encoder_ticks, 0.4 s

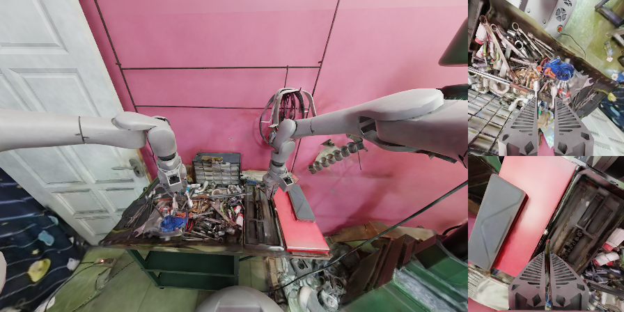R joints 54 -28 -126 -74 -44 59 25, 563 -169 87, 10 0 -100, -41 91 -4, 10. L joints -69 69 128 -123 14 -6 -74, 492 290 190, 22 13 -97, -50 86 0, 42. Base. Camera 46 24 649, 86 1 -50, 1 -100 0
2659,1727,618,1210,1550,2718,2332,10,1258,2839,3499,652,2207,1978,1203,42,0,0,2048

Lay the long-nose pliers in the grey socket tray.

2631,1748,618,1232,1538,2702,2324,0,1258,2839,3499,652,2207,1978,1203,41,0,0,2048
